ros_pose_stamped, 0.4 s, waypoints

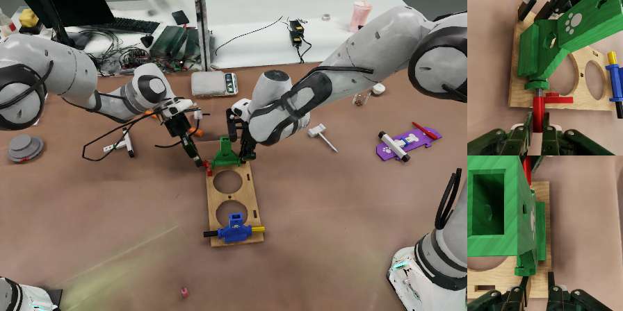R 436 -93 27, -2 25 -97, 100 1 -2, 24. L 424 61 38, -60 -40 -70, -75 -4 66, 15. Camera -202 3 857, 62 -6 -79, -10 -99 0
right_pose: {position: {x: 0.4357, y: -0.0932, z: 0.0266}, orientation: {x: -0.698, y: -0.704, z: -0.084, w: 0.096}}
right_gripper: {position: 0.0238}
left_pose: {position: {x: 0.4236, y: 0.0608, z: 0.0376}, orientation: {x: 0.711, y: -0.586, z: -0.112, w: 0.373}}
left_gripper: {position: 0.0150}

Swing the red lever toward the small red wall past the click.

right_pose: {position: {x: 0.4319, y: -0.0848, z: 0.0273}, orientation: {x: -0.693, y: -0.708, z: -0.092, w: 0.099}}
left_pose: {position: {x: 0.4257, y: 0.0425, z: 0.0316}, orientation: {x: 0.709, y: -0.587, z: -0.116, w: 0.374}}
left_gripper: {position: 0.0000}
